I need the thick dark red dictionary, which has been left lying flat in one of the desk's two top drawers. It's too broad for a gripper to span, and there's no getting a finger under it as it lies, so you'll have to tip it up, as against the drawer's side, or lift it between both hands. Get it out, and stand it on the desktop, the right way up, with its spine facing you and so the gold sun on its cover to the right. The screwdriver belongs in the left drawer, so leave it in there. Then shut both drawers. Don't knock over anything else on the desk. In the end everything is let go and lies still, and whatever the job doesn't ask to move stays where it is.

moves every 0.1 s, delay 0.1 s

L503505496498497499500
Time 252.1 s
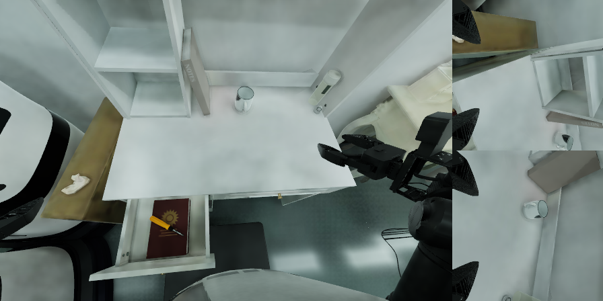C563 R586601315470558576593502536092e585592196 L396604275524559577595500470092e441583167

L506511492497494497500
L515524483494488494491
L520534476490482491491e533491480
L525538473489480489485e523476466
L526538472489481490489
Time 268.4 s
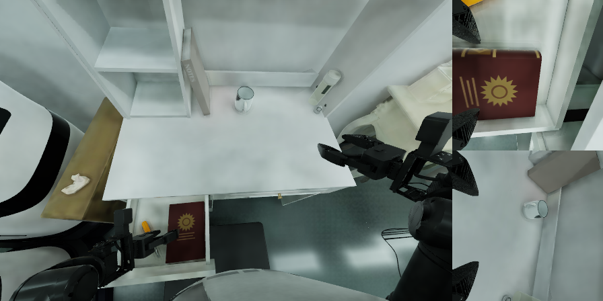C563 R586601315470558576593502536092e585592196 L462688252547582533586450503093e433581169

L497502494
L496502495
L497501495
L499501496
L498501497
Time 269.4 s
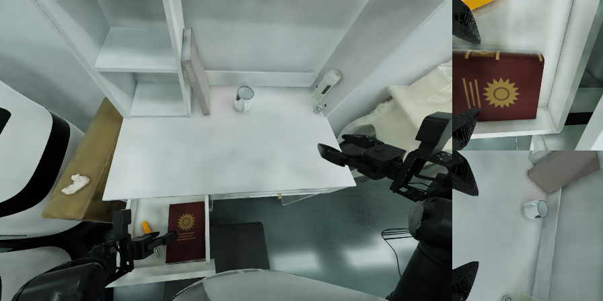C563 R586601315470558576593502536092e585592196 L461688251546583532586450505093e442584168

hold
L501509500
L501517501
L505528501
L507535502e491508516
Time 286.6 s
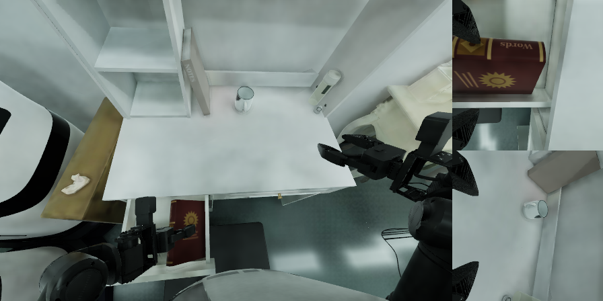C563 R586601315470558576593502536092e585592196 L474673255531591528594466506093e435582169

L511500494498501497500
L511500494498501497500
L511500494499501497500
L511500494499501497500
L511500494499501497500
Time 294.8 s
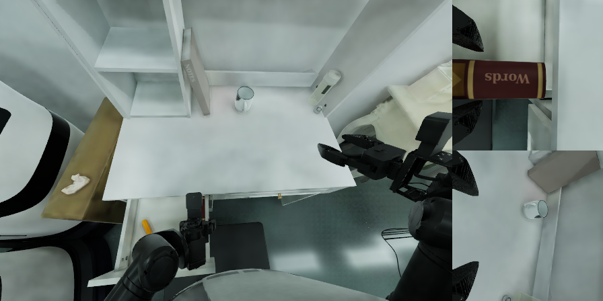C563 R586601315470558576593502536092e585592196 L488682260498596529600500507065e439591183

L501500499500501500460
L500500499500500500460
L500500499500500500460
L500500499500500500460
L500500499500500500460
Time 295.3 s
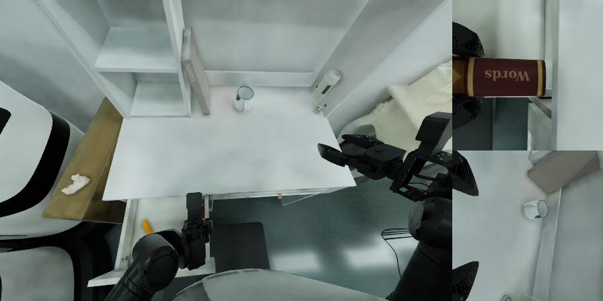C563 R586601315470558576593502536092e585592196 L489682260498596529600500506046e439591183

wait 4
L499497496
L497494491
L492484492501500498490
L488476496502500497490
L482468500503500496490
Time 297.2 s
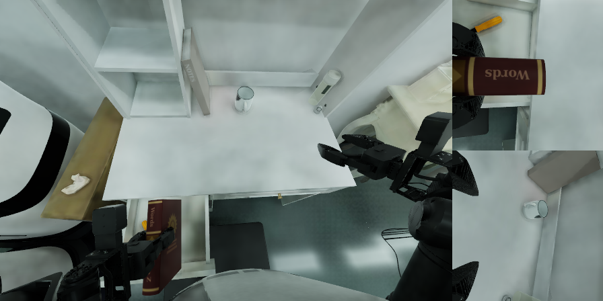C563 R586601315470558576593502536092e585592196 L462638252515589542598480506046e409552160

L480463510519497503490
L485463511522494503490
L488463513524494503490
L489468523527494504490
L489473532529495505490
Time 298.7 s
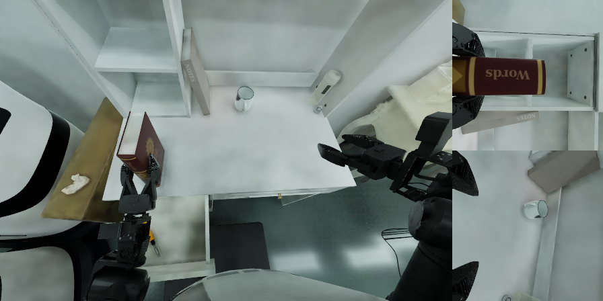C563 R586601315470558576593502536092e585592196 L445619307493479597600500507046e442589177

L501498515506501501490
L501495507503501500490
L501493502
L500493502
L500492502
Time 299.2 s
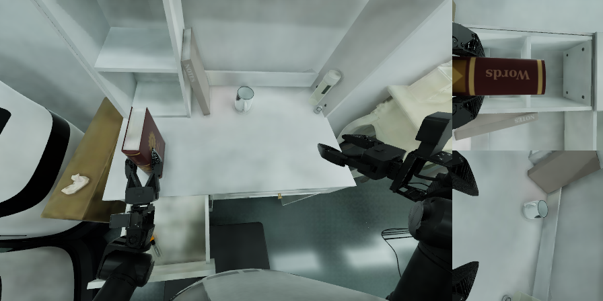C563 R586601315470558576593502536092e585592196 L445621312493473596600501507046e441593189

L501492502
L501494502
L500496501
L500497500
hold
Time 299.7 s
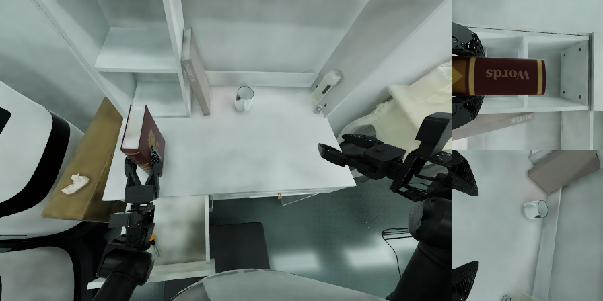C563 R586601315470558576593502536092e585592196 L445619313493471596600500507046e441593190

hold
hold
hold
L500503500
L500506500
L500508500
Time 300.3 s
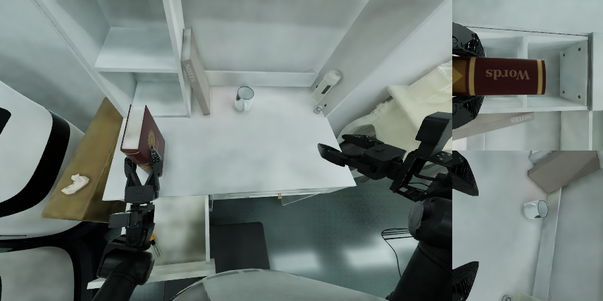C563 R586601315470558576593502536092e585592196 L445620313493471596600500507046e441594191

L501508501e495502514
L501507501e493502514
L502508501500501501490
L501507500500500500540
L500507500499500500540
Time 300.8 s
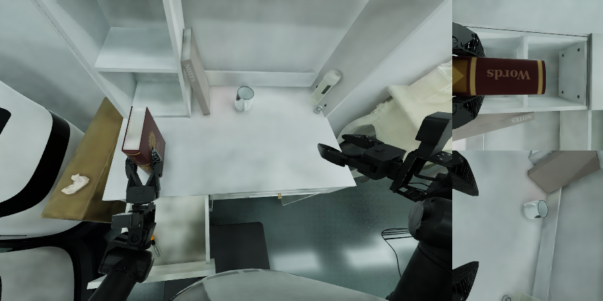C563 R586601315470558576593502536092e585592196 L445621313493468595600500507047e440594195

L501507500498500500540
L501507500498500500528
L500506500498500500514
L500506500498500500506
L500505500
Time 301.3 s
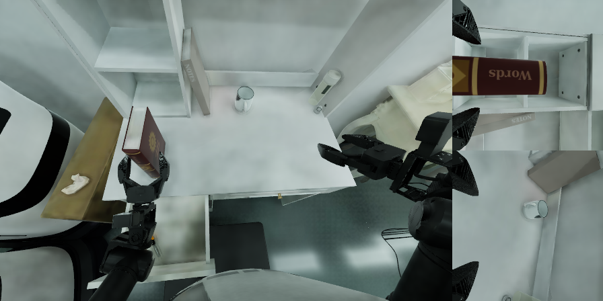C563 R586601315470558576593502536092e585592196 L445622313493469595600500507092e440594195

L500504499
L500502499
hold
hold
hold
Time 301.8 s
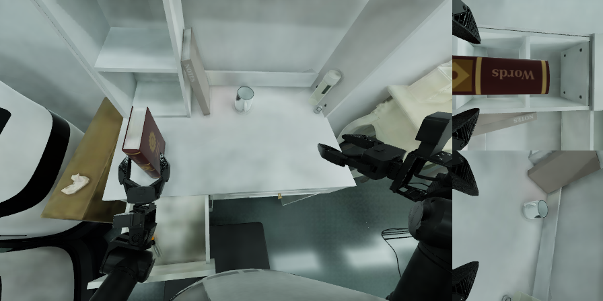C563 R586601315470558576593502536092e585592196 L445623313493470595600500507093e439593191

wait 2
L501498493497500500500
L501496486494500500500
L502491473489500499500
L502487464486500499500
L502487452483500498500
L500492446480500498500
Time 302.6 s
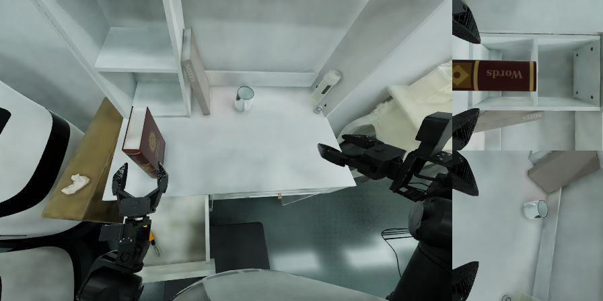C563 R586601315470558576593502536092e585592196 L445621299492492599600500508093e430580172

L497503437477501498500
L494512432476501498500
L492518429475501498500
L492519429475501498500
L493520430475500499500
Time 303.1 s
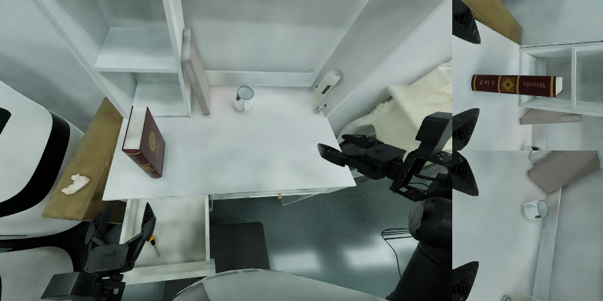C563 R586601315470558576593502536092e585592196 L442627269493531595600500507093e417552152

L494521430475500499500e489441490
L495523431476501498500e494448493
L494524431477500498500
L495525432478500499500
L497526433478501499500
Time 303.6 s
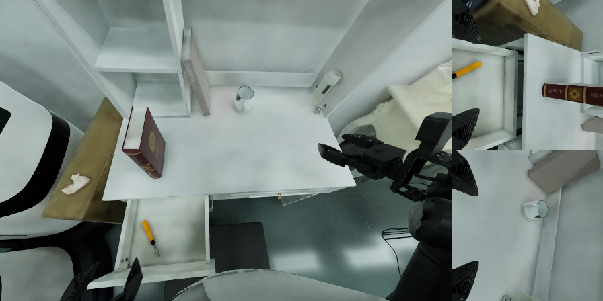C563 R586601315470558576593502536092e585592196 L439641230495571570600500507093e412527148

L497533444483501499500
L498539455488500499500e508509494
L499550467494500500500e519530488
L500555479
L500546493
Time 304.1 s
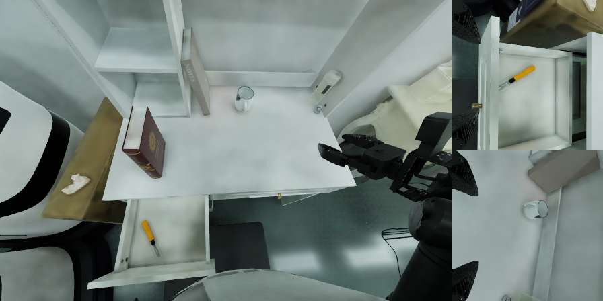C563 R586601315470558576593502536092e585592196 L438660209496583556600501506093e413527147

L500534502
L498518516
L498508526
L497500534
L496498537503500500500
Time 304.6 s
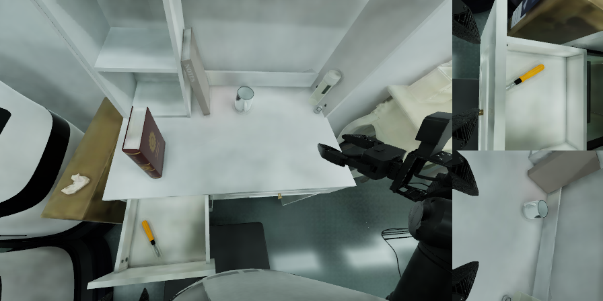C563 R586601315470558576593502536092e585592196 L438672215496583555600501506093e417541147

L496498542504500500500e500515505
L495497551504500501500e500518507
L493495558505499501500
L493494560505499501500
L493495559505500501500
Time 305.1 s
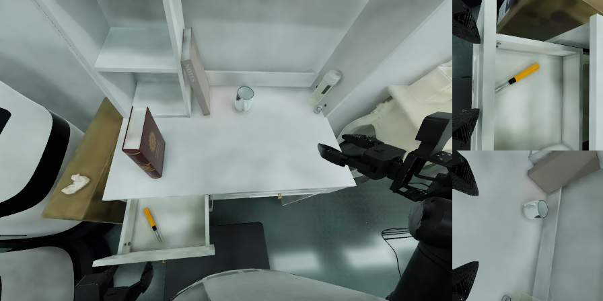C563 R586601315470558576593502536092e585592196 L437673232496582557600501507093e416548151

L494495559505500501500
L494495558505500501500
L494495559505500500500
L494495558505500500500
L493495557505500501500e504529521
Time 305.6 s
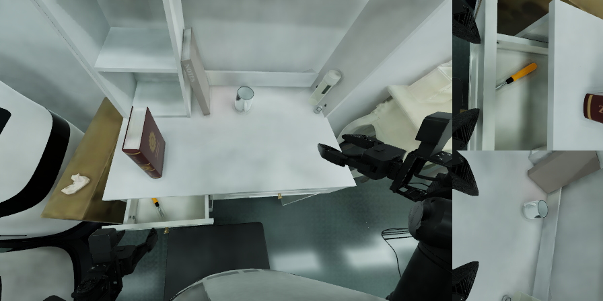C563 R586601315470558576593502536092e585592196 L435673257496580560600500506093e414561160

L494495551504500501500e506526520
L494495546504499500500
L495496535
L496496526
L498498518
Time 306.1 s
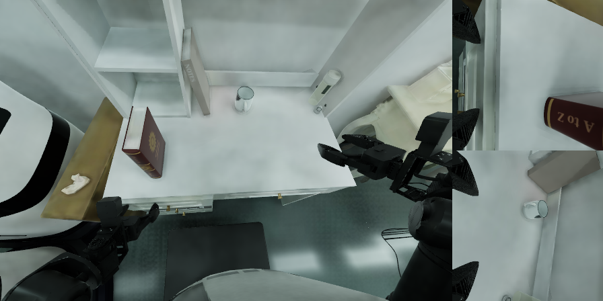C563 R586601315470558576593502536092e585592196 L433672277496577564600500506093e415571169

L498499516
L499498511
L499497506
L498497505
L498497505
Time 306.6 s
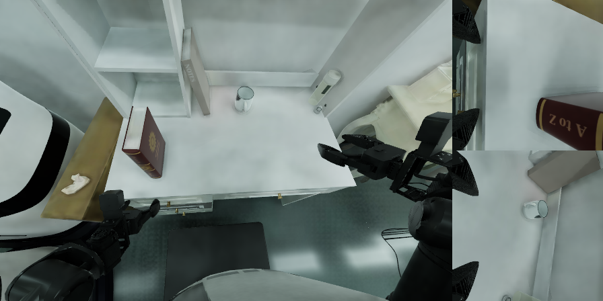C563 R586601315470558576593502536092e585592196 L433672280496577563600500506093e415573171

L498497505
L499496505
L499497505
L499497505
L499497505
L498497505
L498497505
L499497505
L499496505
L499493498
L500490491
L501485476
L502483461
L502487464
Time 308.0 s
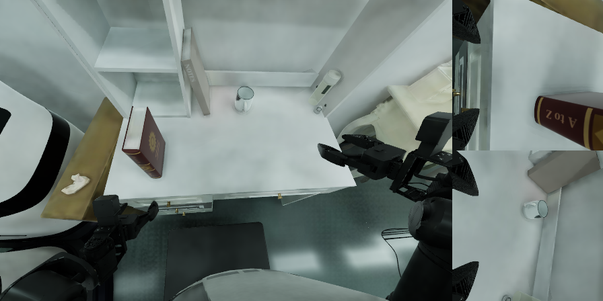C563 R586601315470558576593502536092e585592196 L434667276495576565600500507093e414569167

L502492474
L500496487
L500500493
L499501498
L500501498
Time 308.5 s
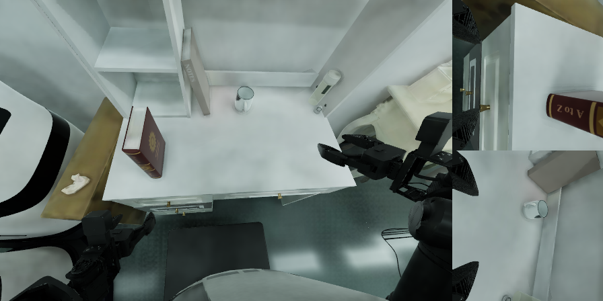C563 R586601315470558576593502536092e585592196 L434664267495576565600500507093e413562161

L500501498
L500501498
L500501498
hold
hold
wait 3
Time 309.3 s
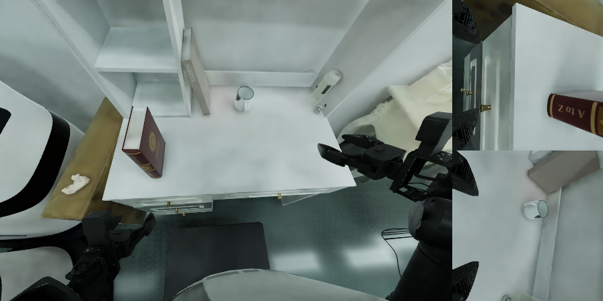C563 R586601315470558576593502536092e585592196 L434664267495576564600500507093e413561161

hold
hold
hold
hold
hold
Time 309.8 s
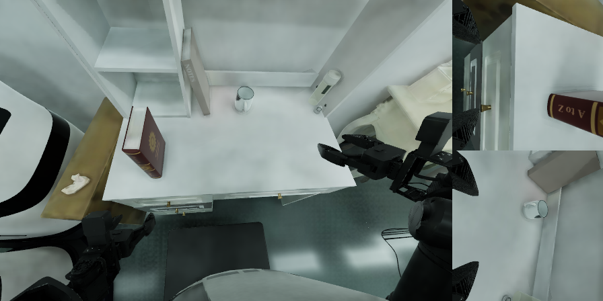C563 R586601315470558576593502536092e585592196 L434664267495576564600500507093e413561161

hold
hold
hold
hold
hold
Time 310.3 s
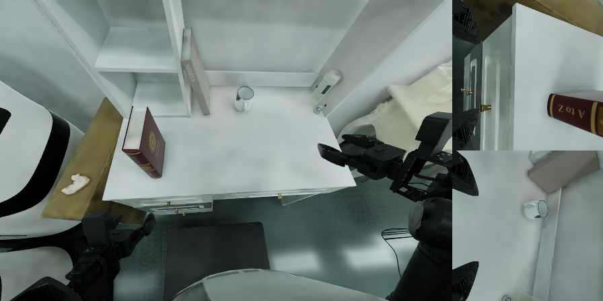C563 R586601315470558576593502536092e585592196 L434664267495576564600500507093e413561161

done
